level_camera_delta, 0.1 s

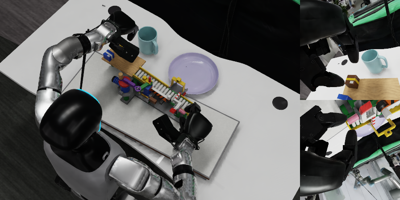R 120 1242 669, -25 66 71, 49 -54 68, 18, tips -9 71 130, -7 99 128, -48 45 62. L -91 1169 920, -15 98 16, -80 -2 -60, 38, tips 5 -65 132, 5 -108 131, -40 -46 63. Camera 1383, 0 86 50, 100 0 0

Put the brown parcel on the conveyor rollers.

R500500500500500500506t500501500i500500500 L489514514501487499507t500499500i500501500
